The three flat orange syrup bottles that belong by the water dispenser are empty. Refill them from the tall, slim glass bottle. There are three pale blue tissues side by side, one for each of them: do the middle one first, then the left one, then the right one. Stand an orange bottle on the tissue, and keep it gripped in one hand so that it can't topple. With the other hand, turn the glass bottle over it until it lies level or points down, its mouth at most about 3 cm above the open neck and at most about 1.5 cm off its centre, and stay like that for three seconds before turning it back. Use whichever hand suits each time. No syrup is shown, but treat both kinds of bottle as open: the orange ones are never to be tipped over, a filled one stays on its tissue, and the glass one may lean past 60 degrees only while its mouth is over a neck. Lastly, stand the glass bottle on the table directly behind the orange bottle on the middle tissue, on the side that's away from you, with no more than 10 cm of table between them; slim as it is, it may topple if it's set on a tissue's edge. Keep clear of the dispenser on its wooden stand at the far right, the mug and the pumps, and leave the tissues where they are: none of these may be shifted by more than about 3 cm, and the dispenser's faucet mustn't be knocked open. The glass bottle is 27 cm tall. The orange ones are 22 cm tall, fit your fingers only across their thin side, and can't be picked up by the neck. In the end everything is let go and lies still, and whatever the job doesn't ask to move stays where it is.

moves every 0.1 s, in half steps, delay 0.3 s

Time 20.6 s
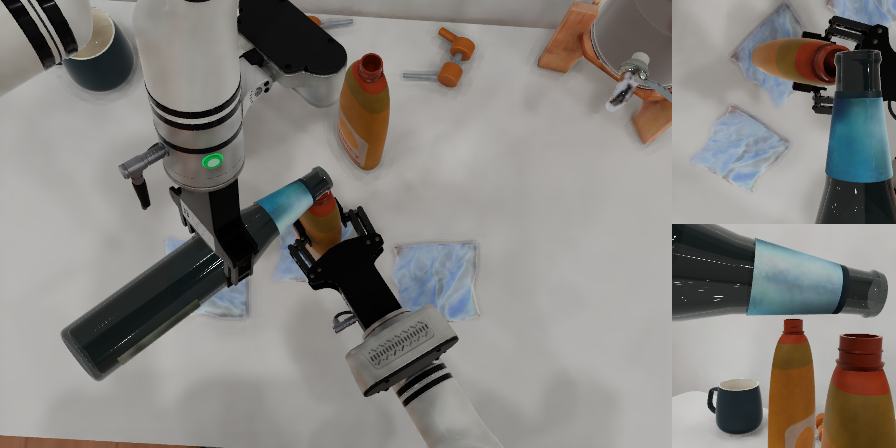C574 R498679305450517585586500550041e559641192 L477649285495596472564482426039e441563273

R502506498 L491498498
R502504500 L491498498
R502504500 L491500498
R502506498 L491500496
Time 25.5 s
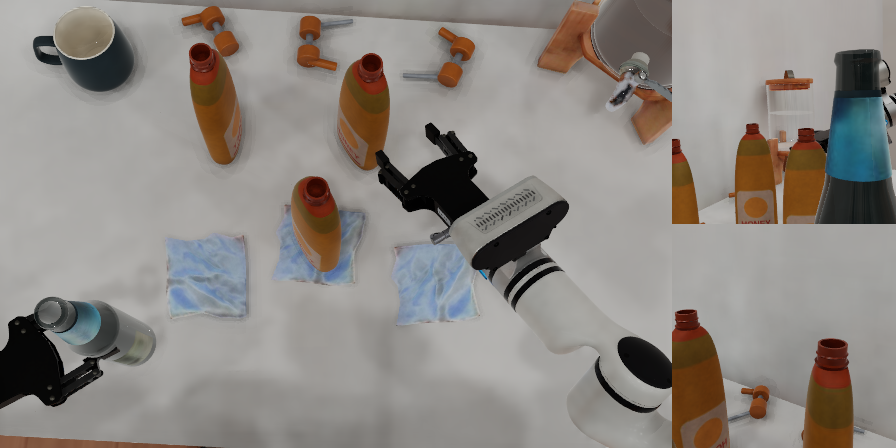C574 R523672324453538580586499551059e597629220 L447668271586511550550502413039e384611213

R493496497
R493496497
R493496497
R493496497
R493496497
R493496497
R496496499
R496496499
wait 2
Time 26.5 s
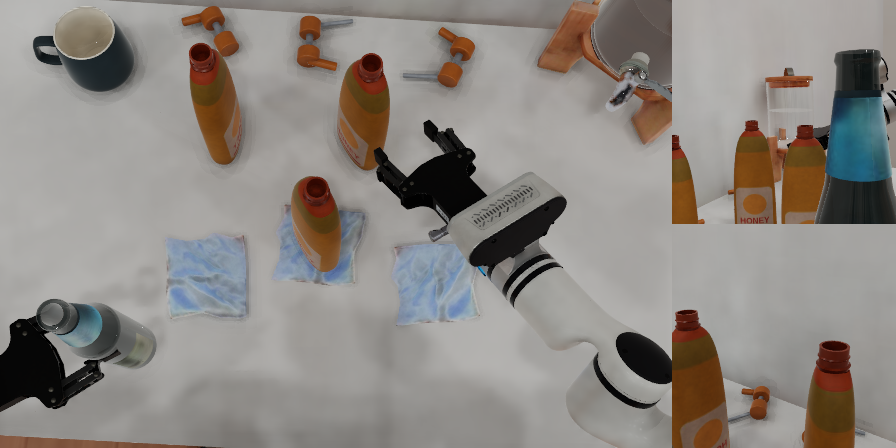C574 R523672324453538580586499551059e597628221 L447669271586511550550502414039e384611212

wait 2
R492506514
R485512525
R475516537
R470514544
R470514544
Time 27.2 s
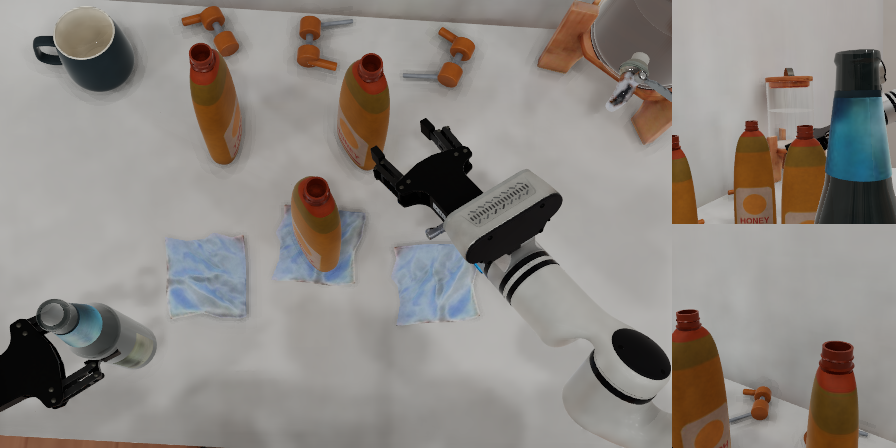C574 R522673326453538579586499552059e596629222 L447669271586511550550502414039e384611212

R469512541
R472512536
R475508531
R485502519
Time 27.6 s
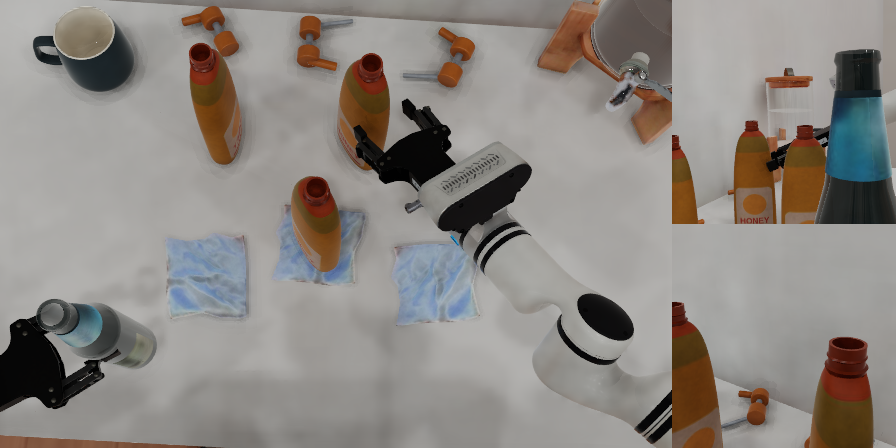C574 R517678334453538579586499551059e590632229 L447669271586511550550502414039e384611212

R493498507500500502460
R498498502500500502460
R500500502500500500460
R502500502500500500463
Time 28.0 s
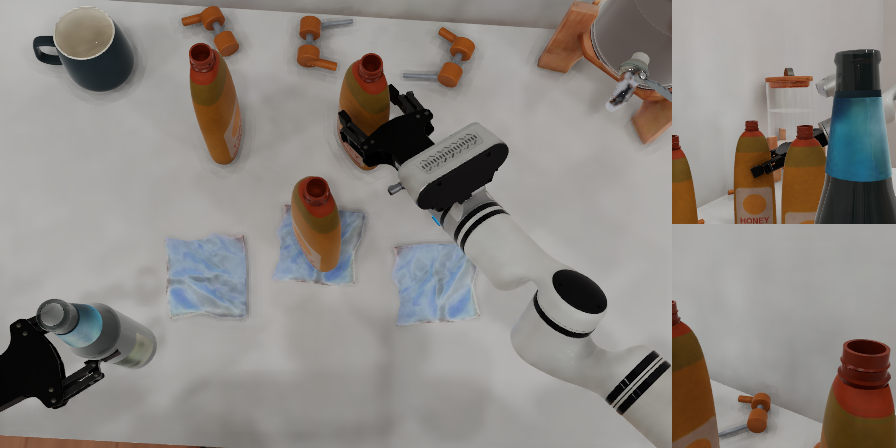C574 R513679339452538579586500552048e586633234 L447669271586511550550502414039e384611212

R502500500500500500463
R500500500500500500463
R500490500
R500482500
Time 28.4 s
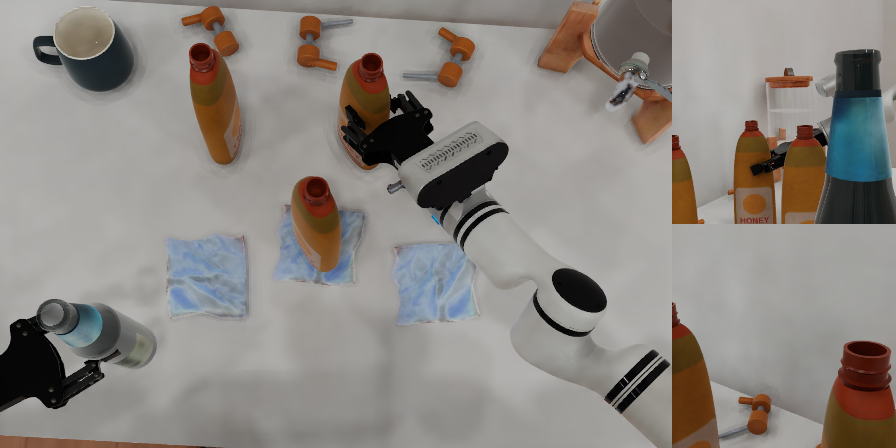C574 R513679339452538579586500552038e586633234 L447669271586511550550502414039e384611212

R500468502
R502462502
R503474504
R503492504e508488511
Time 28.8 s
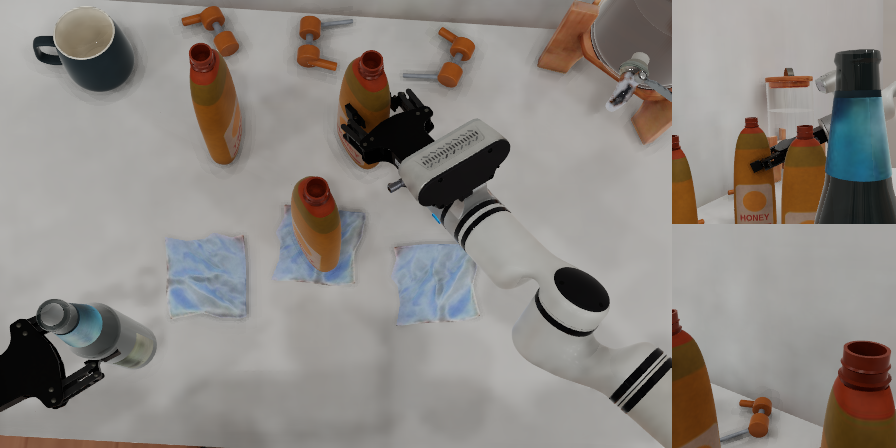C574 R513677339452538579586500552038e587632235 L447669271586511550550502414039e384611212

hold
hold
hold
hold
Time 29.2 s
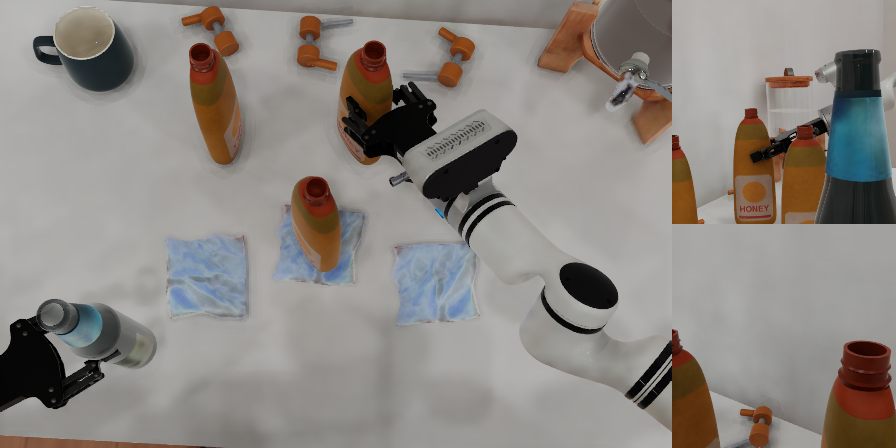C574 R513673339452538579586501551038e590629237 L447669271586511550550502414039e384611212

hold
R496484499 L498500498496500503490
R491468498500498500490 L497502496493500505490
R472442493500492500490 L491504496486500511490
R462428491500488500490 L489504494481500516490
R442420483502484500490 L484502493478500523490
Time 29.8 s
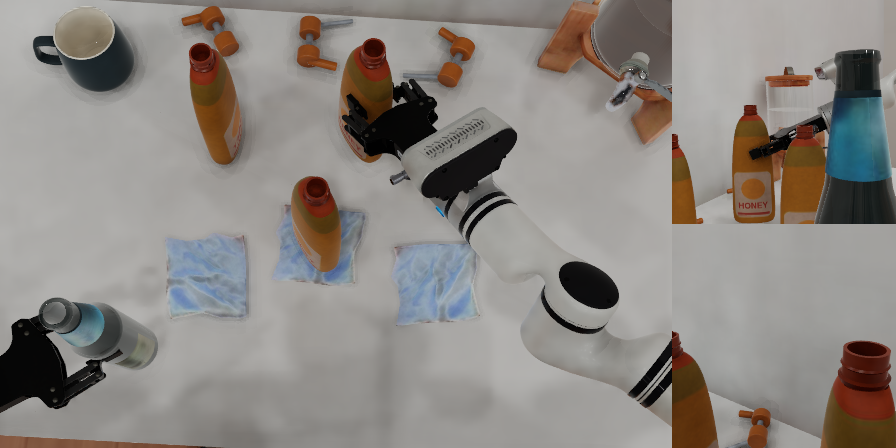C574 R513671339452538579586500552038e591627239 L447668271586512550550501413039e383609212

R435424478502484498490e508420574 L480504492474500525490
R424434464502482500490e497424572 L480504494474500525490e484418499
R423436462506478497490 L483504497478500523490e491426504
R419458448502478498490 L487504494481500520490
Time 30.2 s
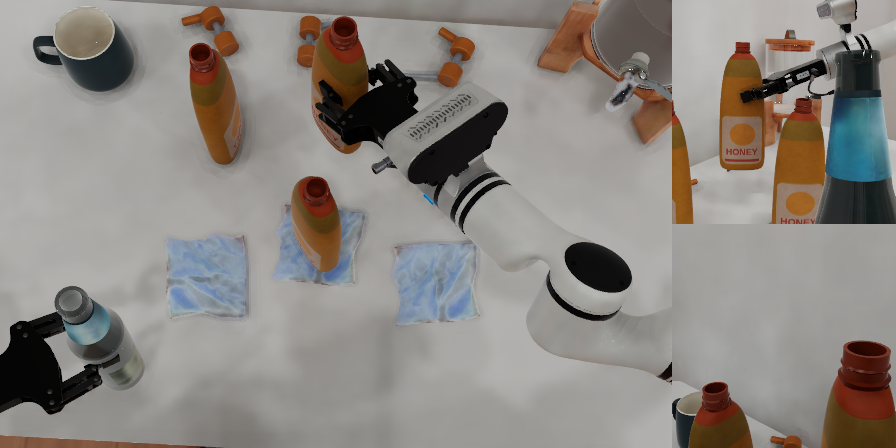C574 R501656334444539573580503560038e594616250 L446669269583532546550492414039e379595212

R417474439502480498490 L490502500483500518490
R417498428500482500490 L493498505488500512490
R420510424500480502490 L495500505492502510490
R428532422500480500490e464514515 L494502503497502507490
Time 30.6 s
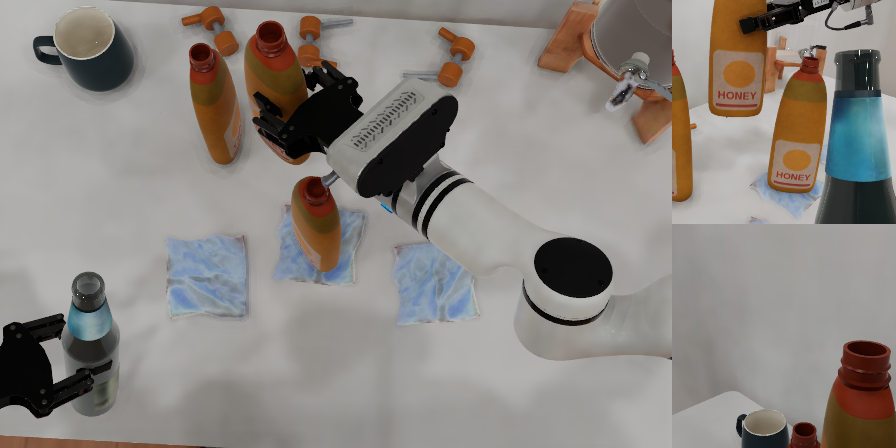C574 R485647324435538565571499571038e590607260 L445670268578549540552486416039e377583214

R434542423500480500490e465518511 L496500503e500498490
R450554428502480500490 Le499502486
R462566430500484502490 L497504496
R478582437498486500490 L498502498
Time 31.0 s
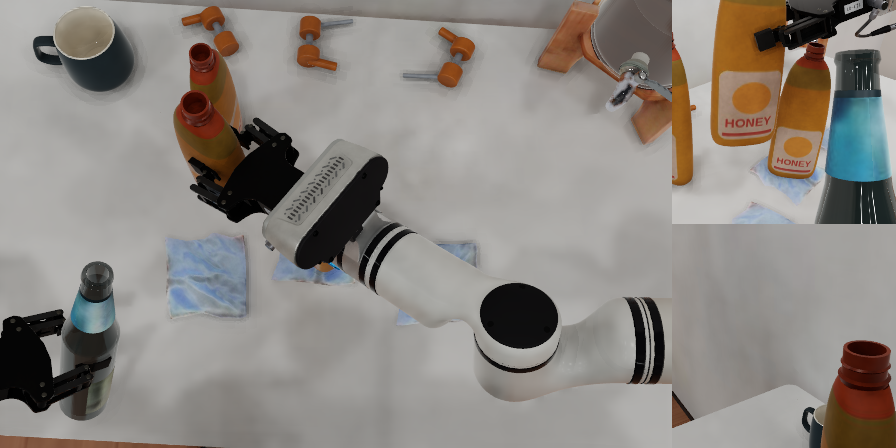C574 R472652311427538557562500579038e585610261 L444670269576553538552485416039e377578215

R483584444498488502490 L498500500
R493574465498492502490
R495564474
R498544490
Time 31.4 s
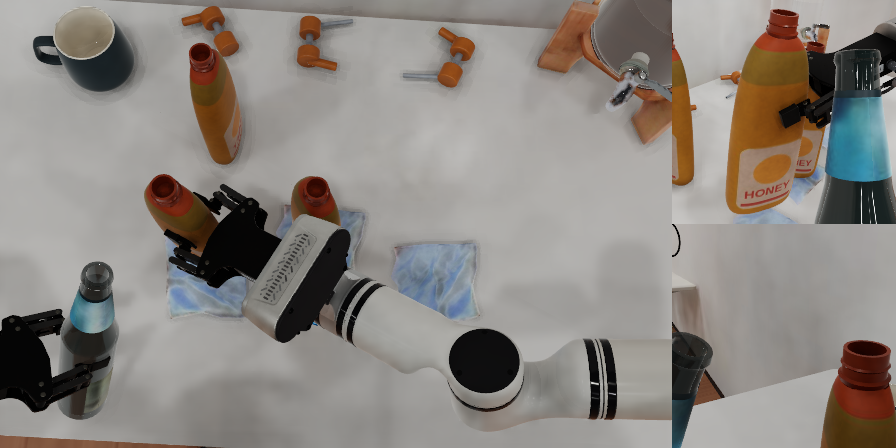C574 R465666298421538549552499585038e582620255 L444670269576553537552485416039e377579214

R497530494
R497512496
R497504496
hold
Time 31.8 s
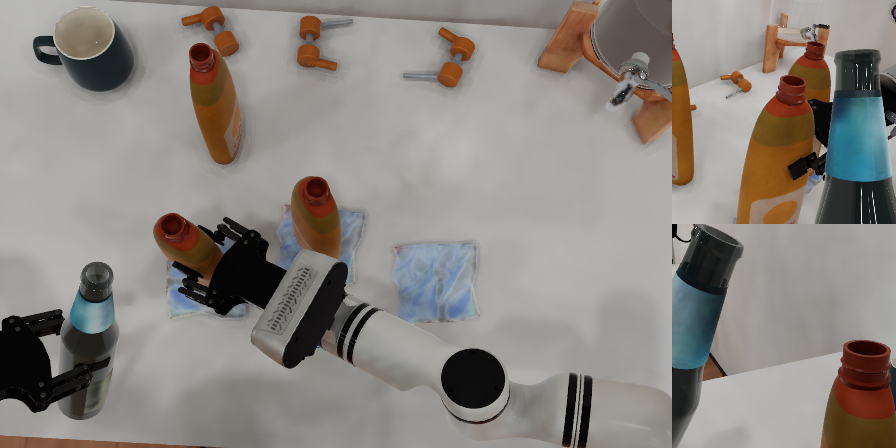C574 R465678294420538546549499587038e581629245 L444670269576553537552485416039e377579214

hold
hold
hold
L500500502494500503490
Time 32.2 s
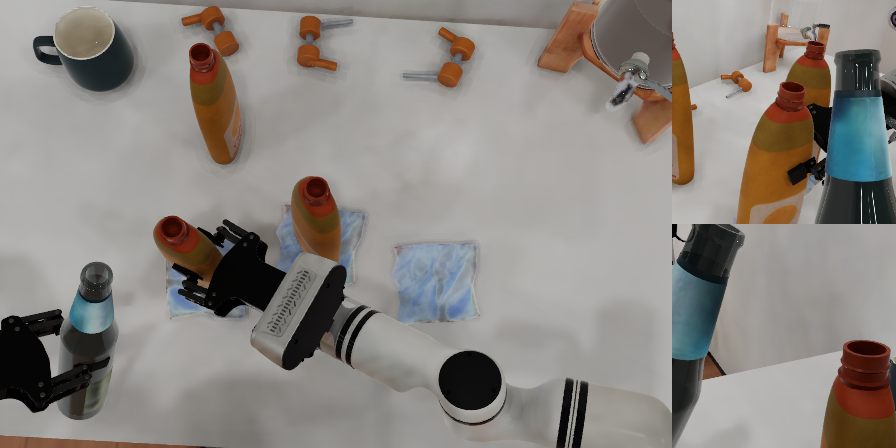C574 R465679294420537546550500587038e580631244 L444670269576553538552485416039e377578214

R500502500 L503500504491500508490
R500504500 L508498509487500515490
R500504500 L508496511479500518490
R502504500 L507490517476504523490
R502504500 L508488521475504527490
R502504500 L508480523475506531490
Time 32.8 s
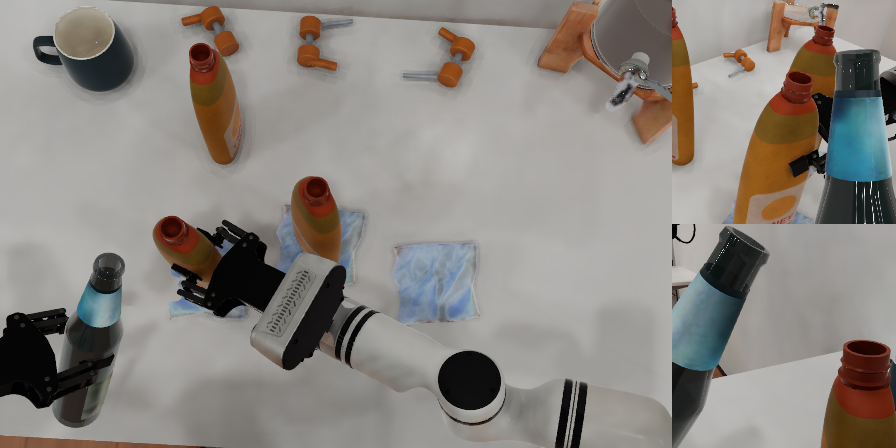C574 R465679294419537546550500587038e580631243 L445670269572562533554480419039e378572218

R502504500 L508476523475508531490
R502504500 L504468522475510531490e539452545
R502504500 L497470505473510532490
R502504500 L489466498472510532490
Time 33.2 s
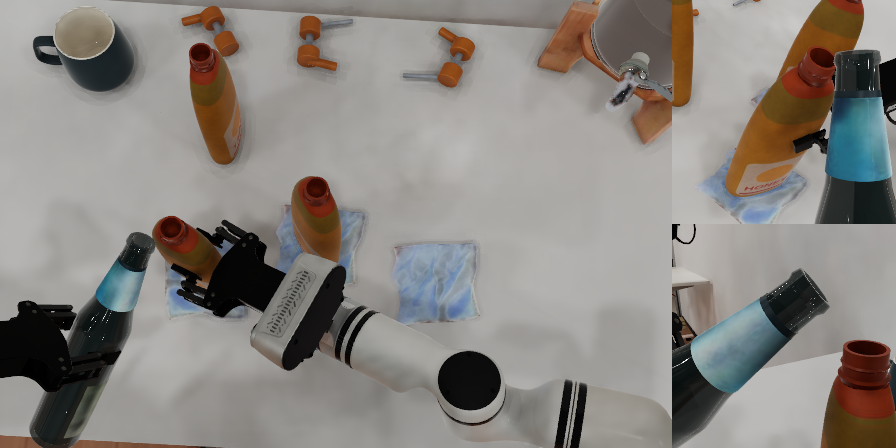C574 R464679294419537546550500587038e580631243 L447668271557581514561470427039e385557233

R502504500 L490460502473510530490
R502504500 L493458497471508528490
R502504500 L495456495468506526490
R502504500 L500458498470506526490
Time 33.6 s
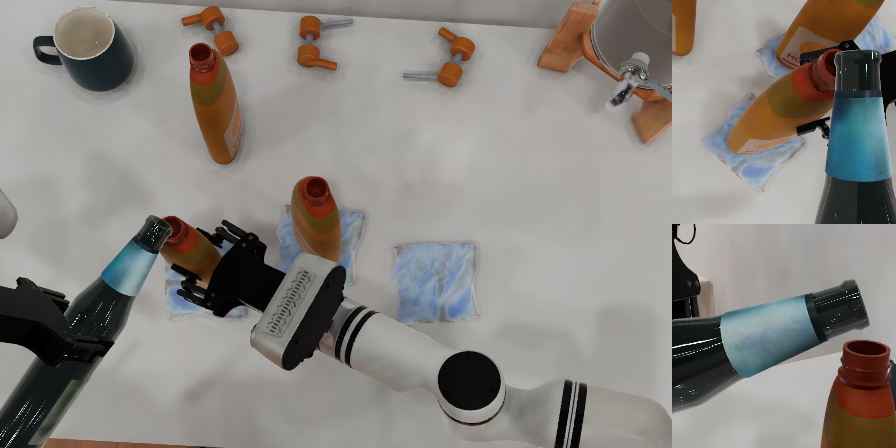C574 R464679294419537546550500587038e580631243 L445662270541591495565467432039e392551241

R502504500 L502462500472504524490e542520561
R502504500 L504468499476504521490e535528552
L499476496479502516490
L499482496484502513490
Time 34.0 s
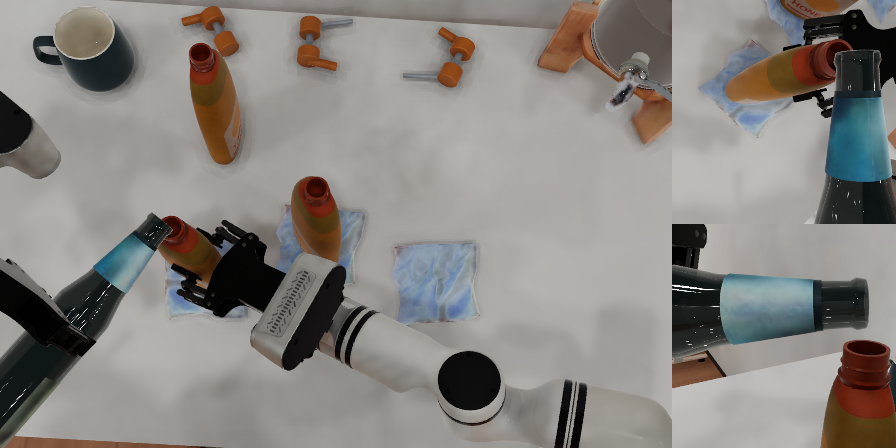C574 R464679294419537546550500587038e580631243 L444652270521594472571466439039e402550252

L504486501489502508490
L504492499493502505490e507518515
Le497514507
L495504497
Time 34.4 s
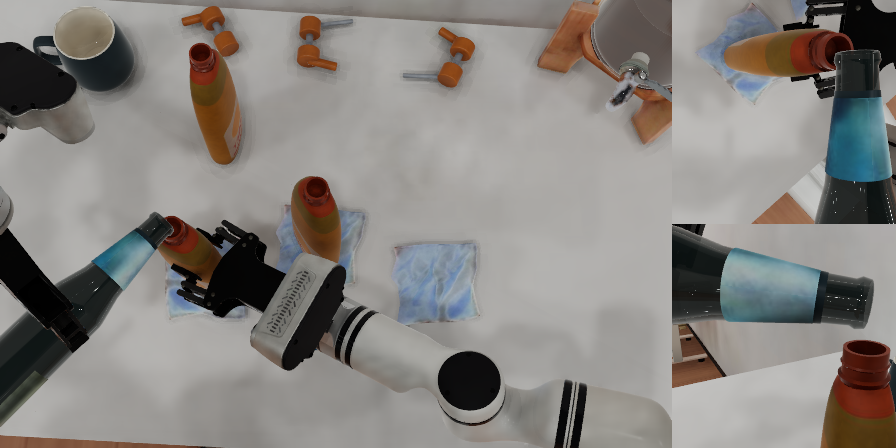C574 R464679294419537546550500587038e580631243 L444648270512591461574466442039e407553259

L496504499
hold
hold
hold
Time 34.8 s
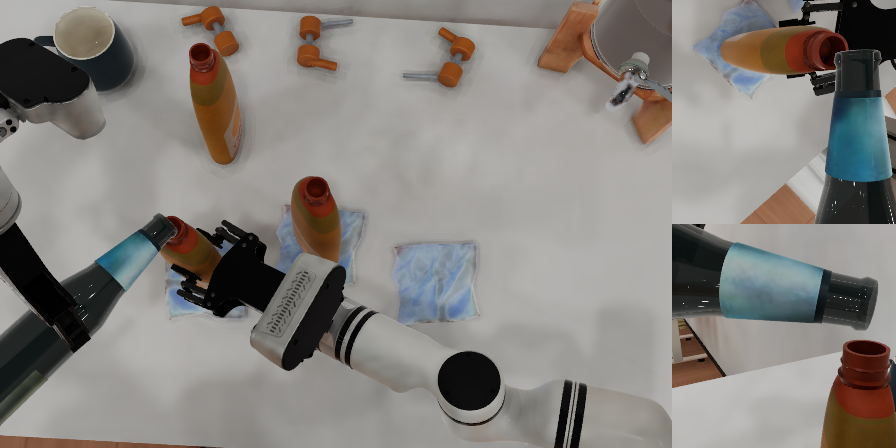C574 R464679294419537546550500587038e580631243 L444648269511591459574465442039e408555261

hold
hold
hold
hold
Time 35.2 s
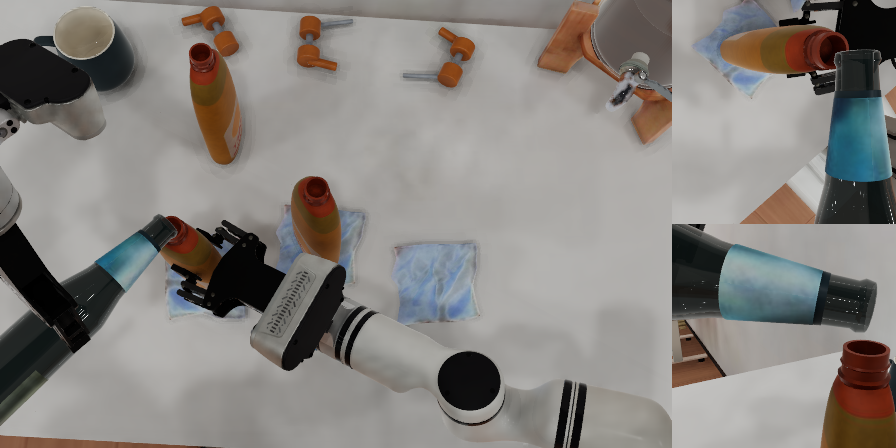C574 R464679294419537546550500587038e580631243 L444648269511591459574465442039e408556261

hold
hold
hold
hold
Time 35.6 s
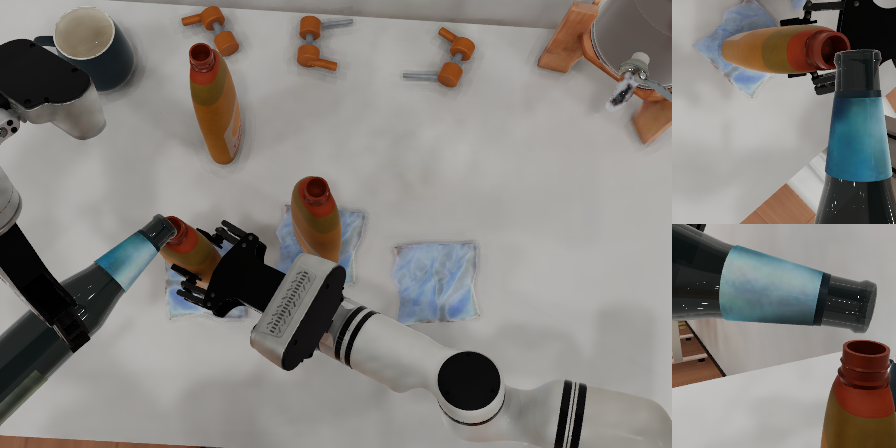C574 R464679294419537546550500587038e580631243 L444648269510591459574465442039e409556261

hold
hold
hold
hold
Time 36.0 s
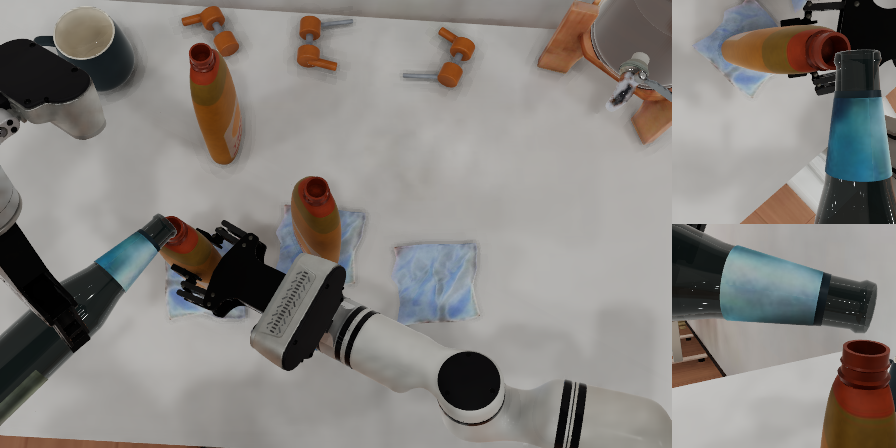C574 R464679294419537546550500587038e580631243 L444648269510591459574466442039e409556261

hold
hold
hold
hold
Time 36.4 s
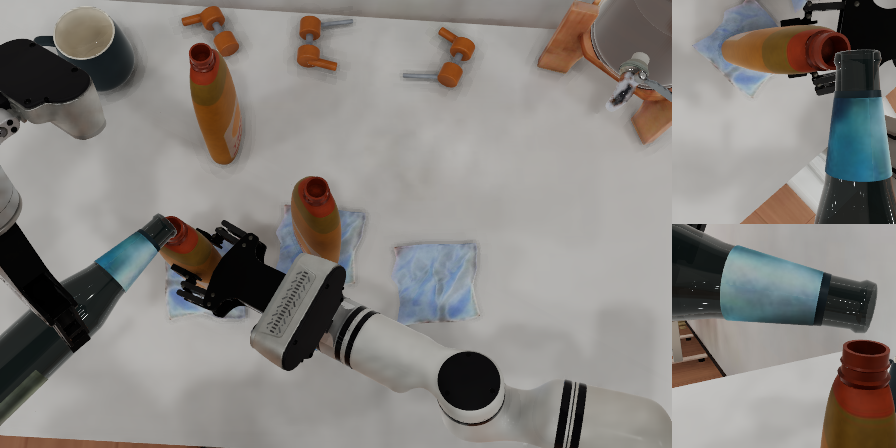C574 R464679294419537546550500587038e580631243 L444648269510591459574466442039e409556261

hold
hold
hold
hold
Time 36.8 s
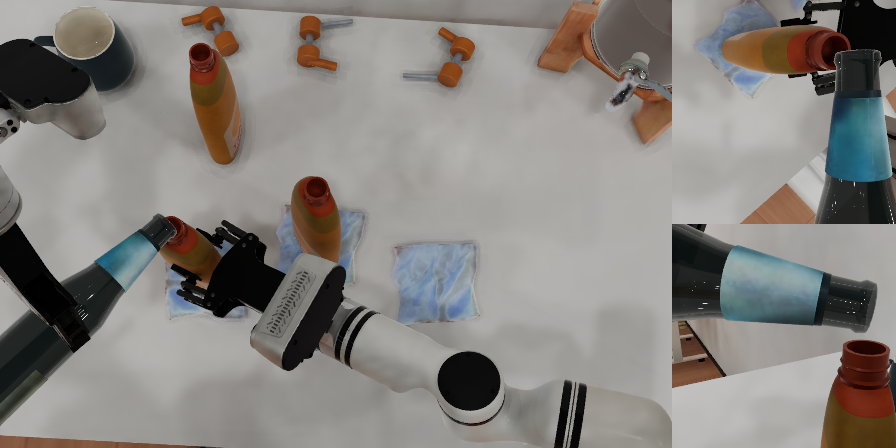C574 R464679294419537546550500587038e580631243 L444648269510591459574466442039e409556261

hold
hold
hold
hold
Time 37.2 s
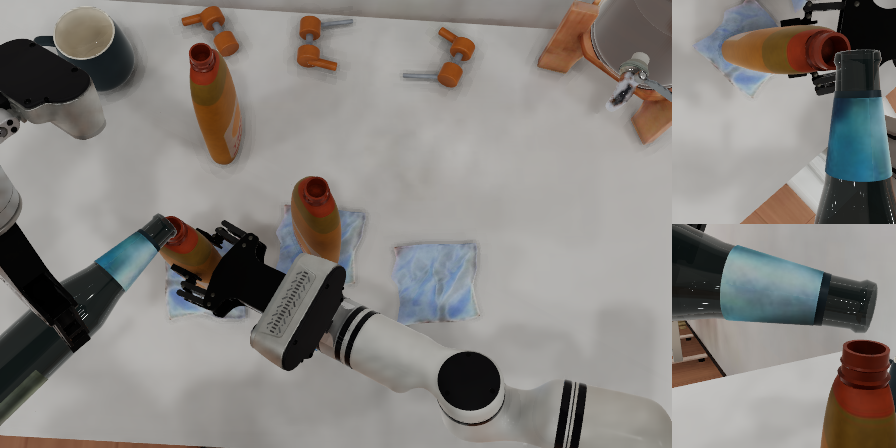C574 R464679294419537546550500587038e580631243 L444648269510591459574466442039e409556261

hold
hold
hold
hold
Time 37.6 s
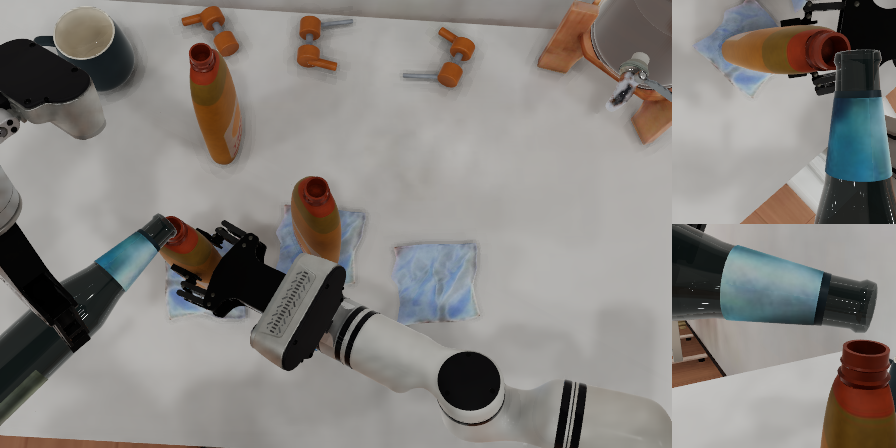C574 R464679294419537546550500587038e580631243 L444648269510591459574466442039e409556261

hold
L500506500505500495490
L500512500509500492490
L496518499514500489490
L496524501519500484490e440510454
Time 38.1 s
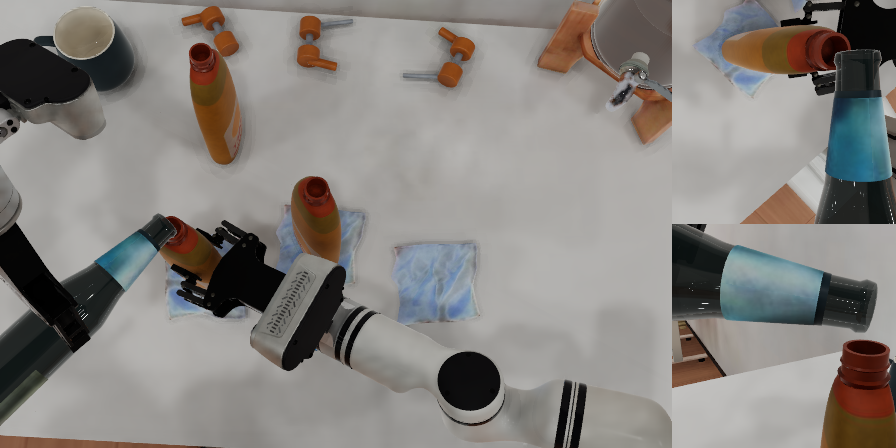C574 R464679294419537546550500587038e580631243 L444648269511591460574465442039e408556261

L496532503526498479490e427514439
L492542502530496476490
L494540503530498476490
L500538508532496474490
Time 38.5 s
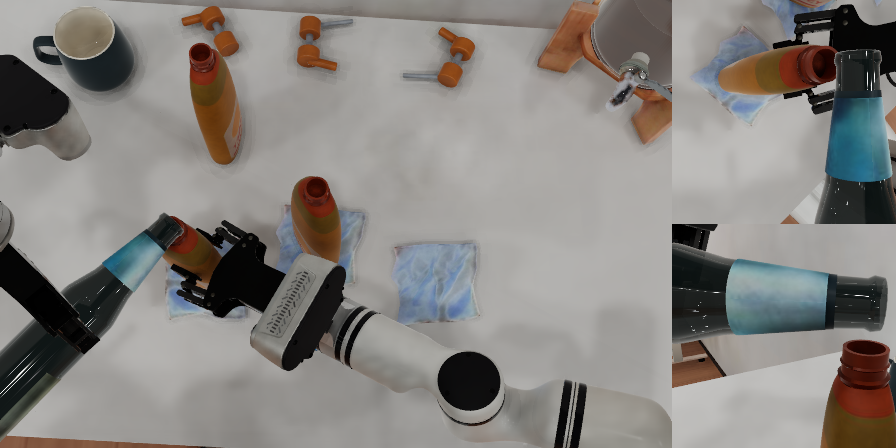C574 R464679294419537546550500587038e580631243 L445653270520593471569465437039e400556254

L502538510532496474490
L502536508532494474490
L503530507532494474490
L499528504530494474490
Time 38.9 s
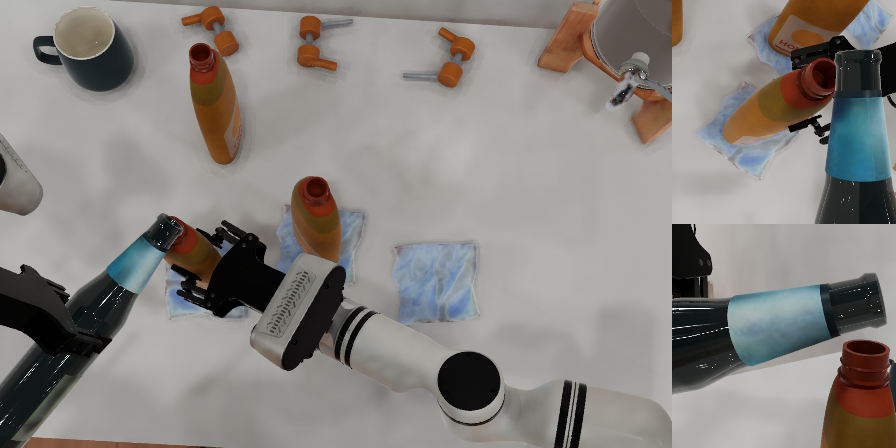C574 R464679294419537546550500587038e580631243 L446662271540591495561469427039e387559238

R502502502500500498523 L495524497526494475490
R502502502500500498523 L496520489520492476490
R502502502500500500520 L493514485516492479490
R498494502502500502505 L491512487513494481490
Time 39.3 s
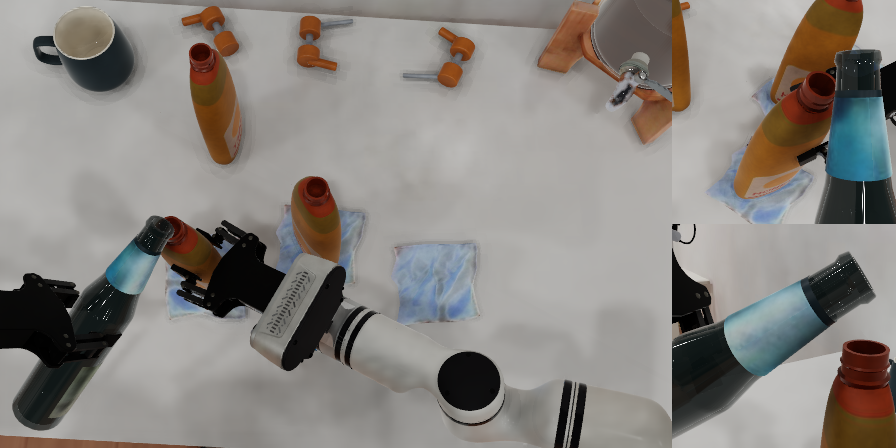C574 R464679294419537546550500587039e580631243 L447667273557581516555477420039e380566225

R509488494 L495508487508496486490
R518482488 L500504490506496489490
R539476480 L503500495505498493490
R554472475
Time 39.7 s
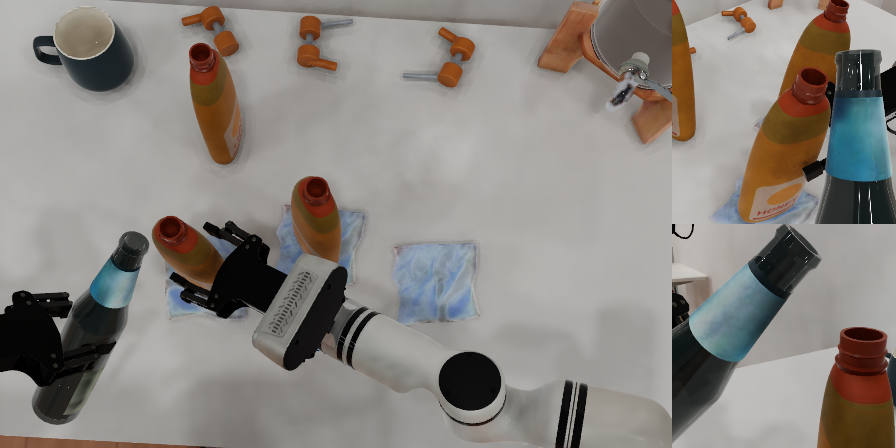C574 R465680294420538546550500587059e581631242 L445669272565572525554480418039e377574214

R569470458499496496500 L504496501
R579468446499492494500 L504496501
R584470439500486492500e586434469 L506496499505500495490
R585474433500482490500e581422468 L507498497509500492490
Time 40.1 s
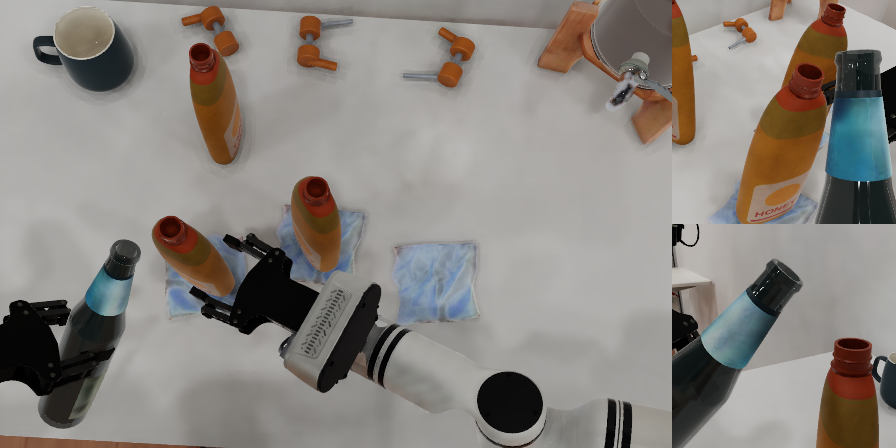C574 R473675288419538545549501587059e590627239 L445670271567569528555480419039e377577210

R575478433496480489500 L521500492513500485490
R568482440498480488500 L535498491519500480490
R551486449498482490500e539438480 L561496488523498473490
R540490454498484492500 L577494489529498470490
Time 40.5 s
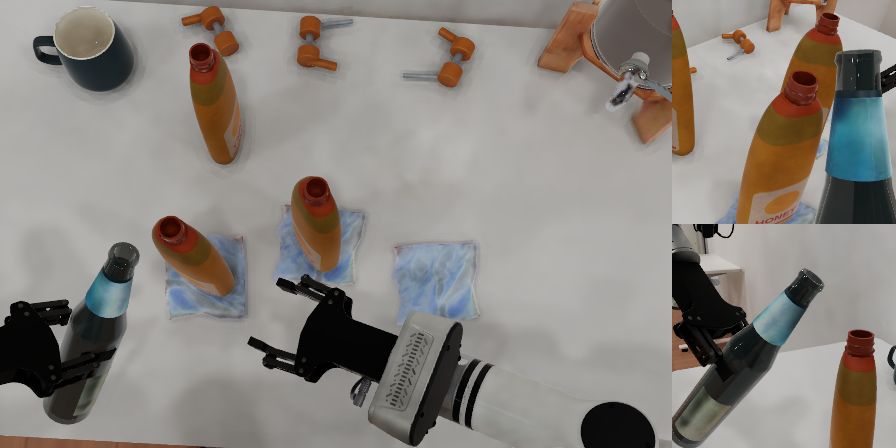C574 R491669272417544534538500593059e606613234 L446669271570564532552484416039e378583205

R516496468497488494500 L595492488532498467490
R498504480499492496500 L602490489532498467490
R492498491 L600492491528498468490e561600466
R493494497 L595498494527498470490e566592481
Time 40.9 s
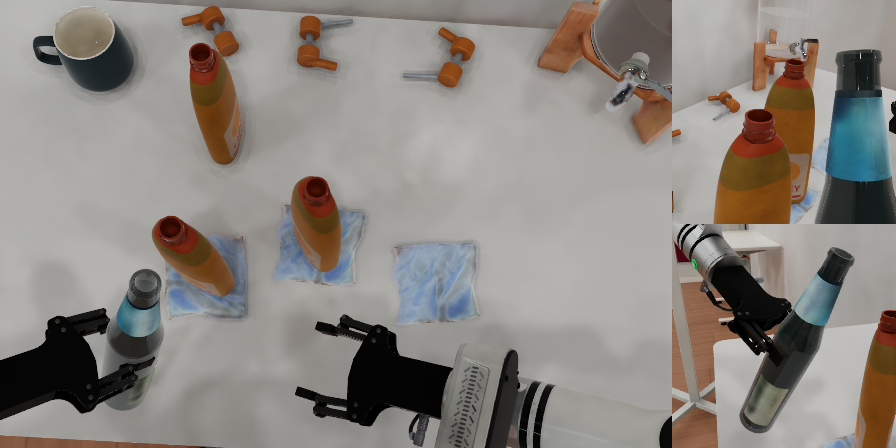C574 R499668263417550523527501596059e613602232 L460669269580543543550493414039e383600194

R494492501 L573506500520498476490
R496494501 L561512498515498481490
R496494501 L540524498510500488490
R496494501 L526532499506500491490
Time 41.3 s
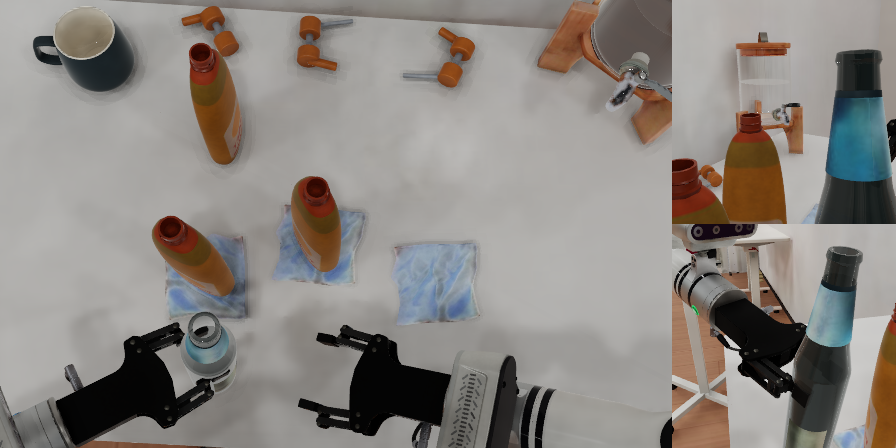C574 R498669262417551522526501597059e613601233 L477671267585519549550501413039e395618189

R496494501 L513530502503500495490
R496494501 L511518502
R496494501 L506506501
R496494501 L502504502
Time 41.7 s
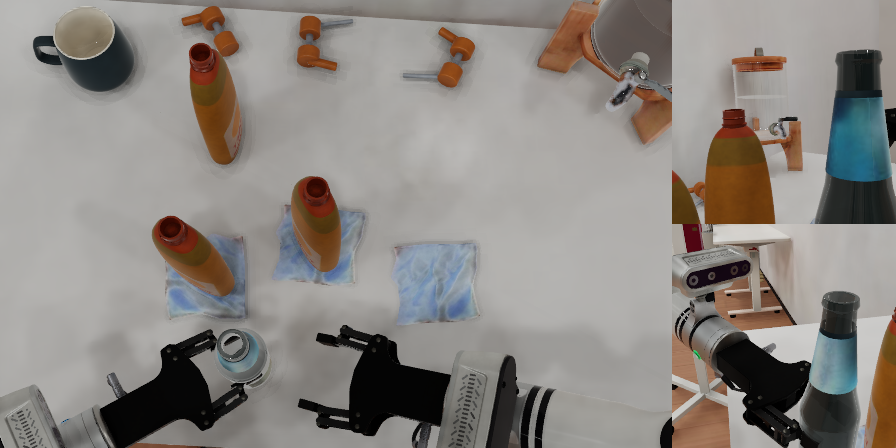C574 R498669262417551522526501597059e613601233 L481678266585513551551502414039e402627190

R496494501
R496494501
R496496501
R498498500
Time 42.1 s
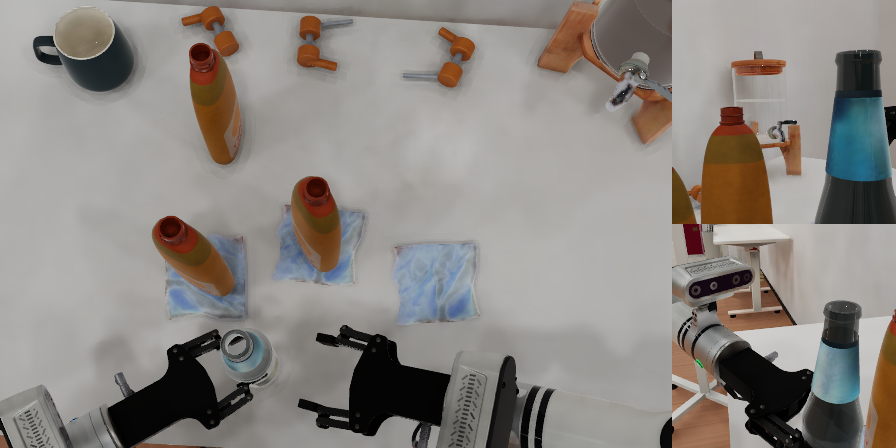C574 R498669262417551522526500597059e613601233 L482678267586511550550502414039e404629191

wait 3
L500504500500500500520
L500504498500500500520
L498502498500500500518
L502492500500502498505
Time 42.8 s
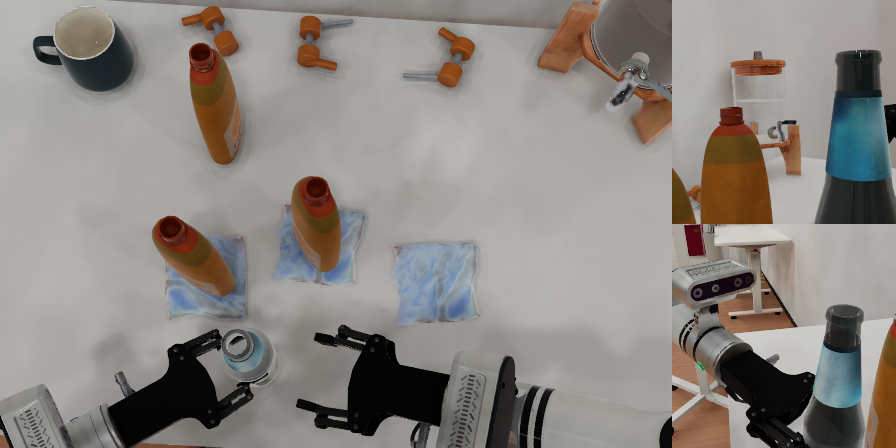C574 R498668262416550522526500597059e613601233 L482678267586511550550502414040e404629191

L502492500
L502494498
L502494498
L502494498
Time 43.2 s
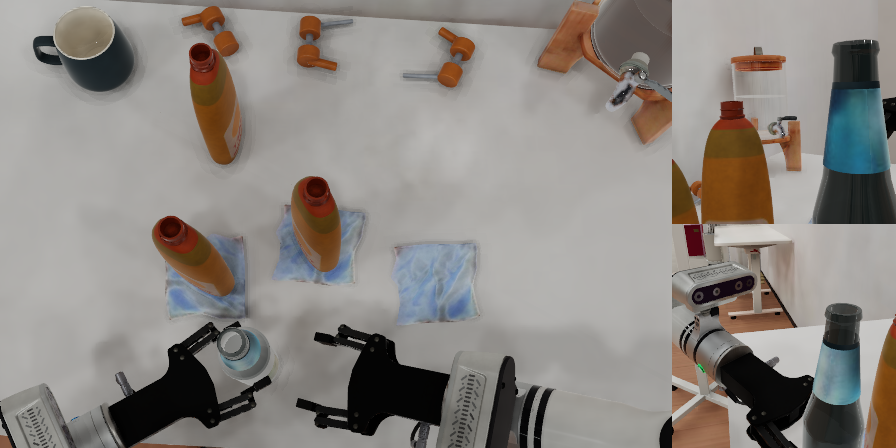C574 R498668262416550522526500597059e613601233 L482679267586512550550502414058e404629191

L502494498
L488492490
L474490483
L452492473
L440490465
L438488475498496500500
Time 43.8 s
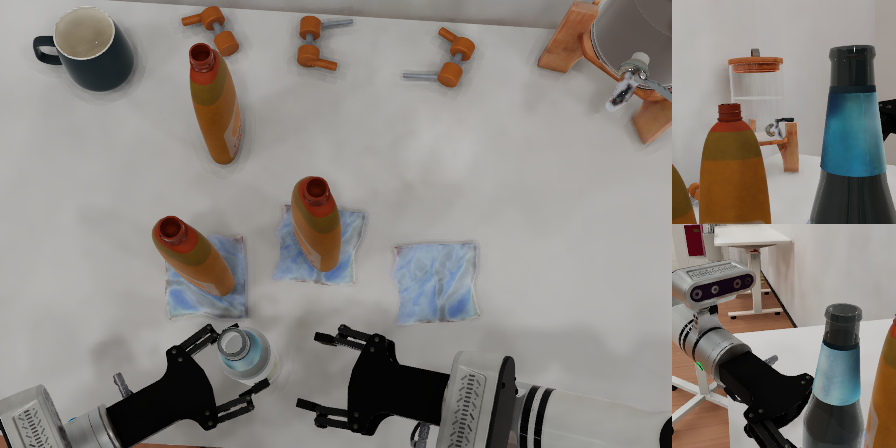C574 R498668262416550522526500597059e613601233 L480679265586512549549502413058e403628191

L443486489496494501500
L441482513494490501500
L441476532492488502500
L436470559487482507500e460454502
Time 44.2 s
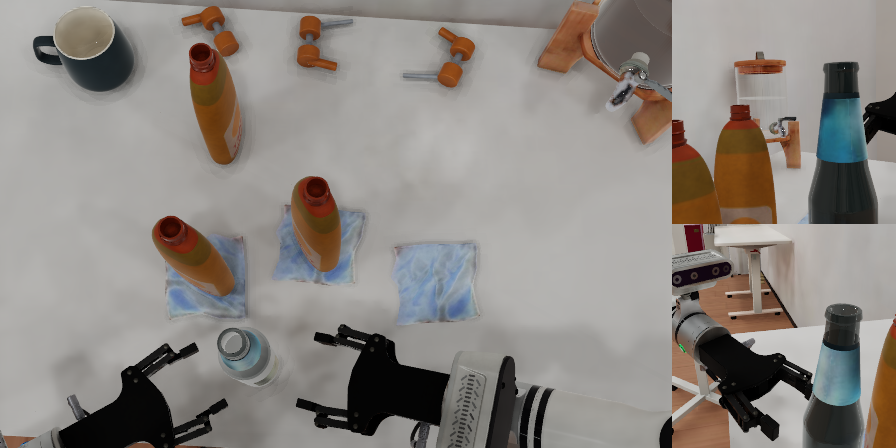C574 R498668262416550522526500597059e613601233 L470677261585513551551502414058e400624188

L434466578483478509500e454446507
L434466592483476509500
L440466601484476511500
L451466605484476511500
